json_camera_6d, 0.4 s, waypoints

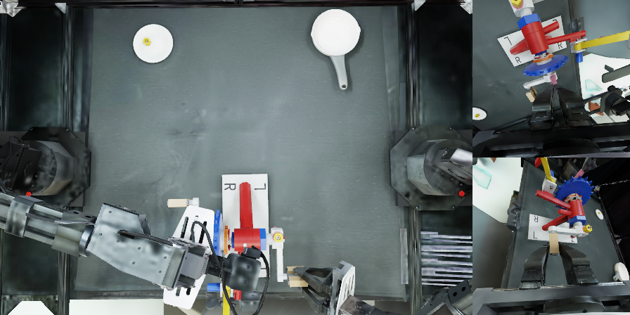R 128 244 679, -76 -24 60, -1 -93 -38, 16. L -78 168 613, 3 20 98, -23 96 -19, 0. Camera 832, -1 -6 -100
{"right": {"position": [0.128, 0.244, 0.679], "rotation": [-0.649, 0.292, -0.703, -0.011, -0.927, -0.375], "gripper": 0.016}, "left": {"position": [-0.078, 0.168, 0.613], "rotation": [0.973, 0.216, -0.076, -0.226, 0.956, -0.186], "gripper": 0.000}}

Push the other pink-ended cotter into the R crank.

{"right": {"position": [0.128, 0.244, 0.670], "rotation": [-0.648, 0.293, -0.703, -0.014, -0.927, -0.374], "gripper": 0.015}, "left": {"position": [-0.080, 0.169, 0.617], "rotation": [0.974, 0.217, -0.057, -0.224, 0.957, -0.182], "gripper": 0.000}}
